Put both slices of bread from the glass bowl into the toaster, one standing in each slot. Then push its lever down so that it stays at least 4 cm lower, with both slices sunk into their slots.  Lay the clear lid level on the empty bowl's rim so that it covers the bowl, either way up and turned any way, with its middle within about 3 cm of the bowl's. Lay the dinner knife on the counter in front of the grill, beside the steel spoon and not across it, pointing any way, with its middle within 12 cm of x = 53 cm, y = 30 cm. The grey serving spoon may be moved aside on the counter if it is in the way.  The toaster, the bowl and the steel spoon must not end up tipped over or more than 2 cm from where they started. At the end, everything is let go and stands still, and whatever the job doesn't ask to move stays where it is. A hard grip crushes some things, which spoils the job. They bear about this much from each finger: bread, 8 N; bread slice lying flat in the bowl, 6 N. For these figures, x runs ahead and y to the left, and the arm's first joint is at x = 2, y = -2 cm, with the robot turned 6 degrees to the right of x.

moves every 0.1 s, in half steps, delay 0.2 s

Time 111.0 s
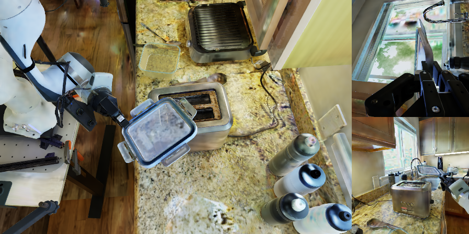C563 R467659335566467433531594485012e379571375

R491488668487478490490
R487498668489476491490
R482504667491474492490
R477512669493474492490
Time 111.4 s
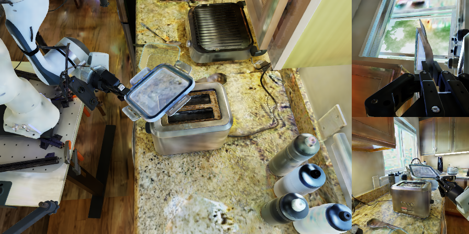C563 R465660361575462445535592484012e381573384

R474518670495474493490
R475528663496476495490
R476538657498478499490
R481554641502484508490
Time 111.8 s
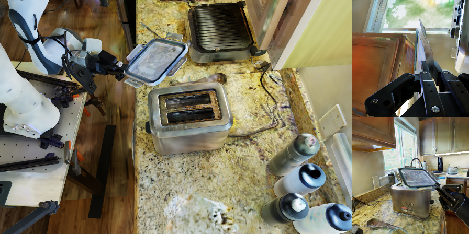C563 R460664387583462460536592487012e384576394

R485566630506488517490
R491578615509492528490
R496588606510496538490
R500592597511498541490
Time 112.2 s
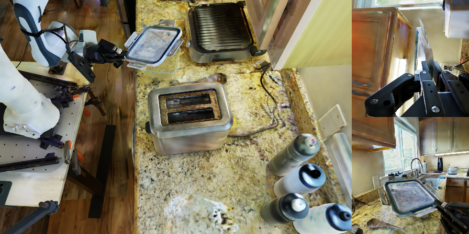C563 R457676407591474468526596493012e385579402

R502592589510500543490
R505588572509502537490
R508586558506502529490
R512576535505504519490
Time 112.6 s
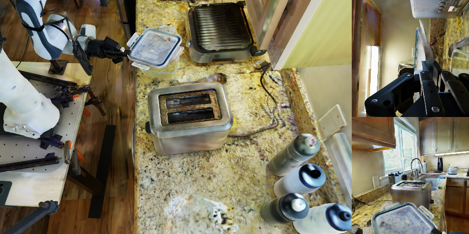C563 R456690418596494471506600499012e386581404

R517570519502506513490
R519554511501504505490
R521542508
R522526506
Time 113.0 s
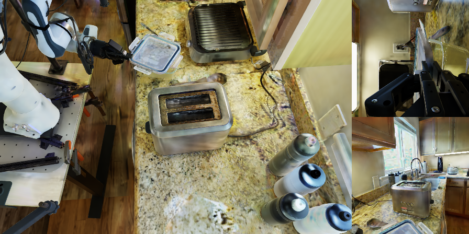C563 R455702422595505470495600500012e390584407

R522512506
R522502506
R520500505
R520500505
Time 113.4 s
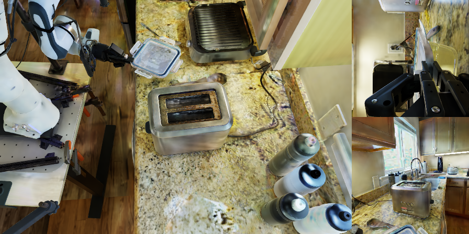C563 R455705422595505470495600501013e393587409

R519500504
R517498503
R511498504
R505498503
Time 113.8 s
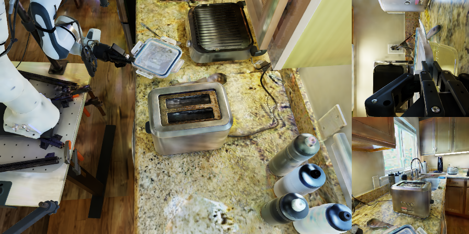C563 R457705422595504470496600501013e394588410

R500498504
R498498503
R496498502
R496498502
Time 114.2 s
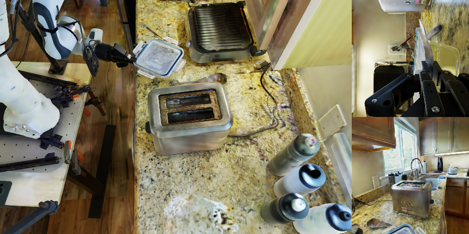C563 R458705422595504469496600501013e395588410

hold
hold
hold
R499496497
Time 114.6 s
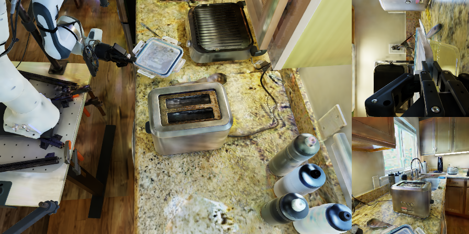C563 R458705423595504470496600501012e395588410

R499496497
R499496497
R499496497
R499496497
R499496497
R499496497
R499496497
R499496497
R499496497
R499496497
R499496497500502500524
R499496497500502500524
R499498497500502500523
R499498497500502500513
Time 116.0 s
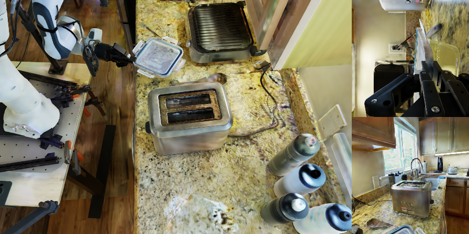C563 R458705423595504470497600501023e394588410

hold
hold
hold
hold
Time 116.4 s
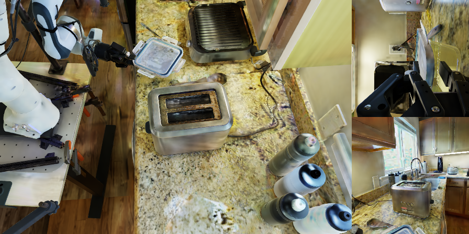C563 R457705422595503469497600501036e394588410

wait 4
R495500504
R490500506
R476500509
R463498516
R451490520
R446484522
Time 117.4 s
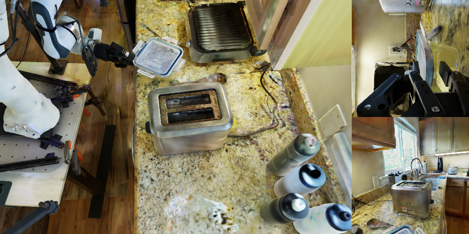C563 R455705423595504468496600501036e393588411

R449474517500498500540
R456466512500498500540
R469464505500498500540
R480466502498498499539
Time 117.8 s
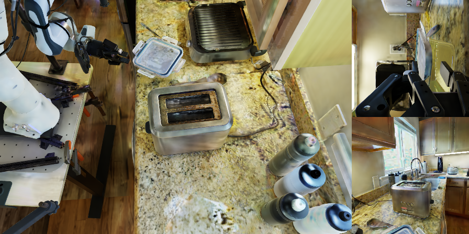C563 R448703425595504468496600501049e390587411

R490476501498498499529
R495486501497498501520
R496494502496498502510
R495498504
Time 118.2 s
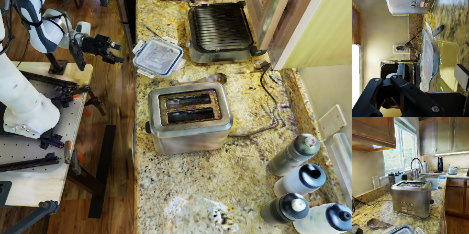C563 R446699425595503468497600502088e387584409

R495498504
R497500505
R498500503
hold
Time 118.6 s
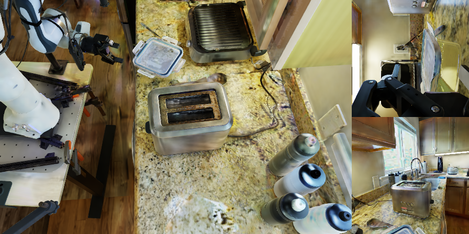C563 R446699425595503469497600501088e387584409

hold
hold
hold
hold
